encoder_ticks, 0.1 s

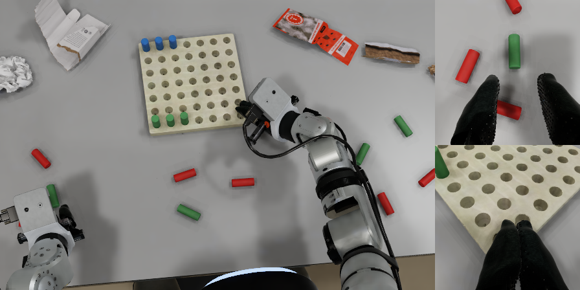R joints -33 -16 13 50 4 8 40, 407 -61 23, 59 64 -49, 74 -67 1, 0. L joints 14 36 16 -27 -62 67 30, 245 277 45, 67 16 -73, 23 -97 0, 30. Camera 7 31 963, 34 -4 -94, -11 -99 0
1676,1871,2194,2614,2090,2142,2499,0,2208,2457,2231,1742,1346,2814,2391,30

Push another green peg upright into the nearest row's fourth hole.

1676,1871,2197,2640,2087,2132,2504,0,2217,2474,2221,1753,1374,2767,2338,30
